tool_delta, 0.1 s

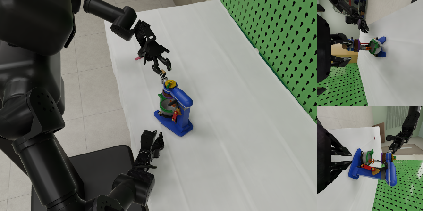R -3 975 592, 31 32 89, 94 0 -33, 15. L 31 835 852, 50 50 -70, 81 2 59, 42. Camera 1050, 0 79 61, 100 0 0

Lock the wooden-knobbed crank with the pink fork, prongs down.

R500500500500500500501 L504508503499500500501
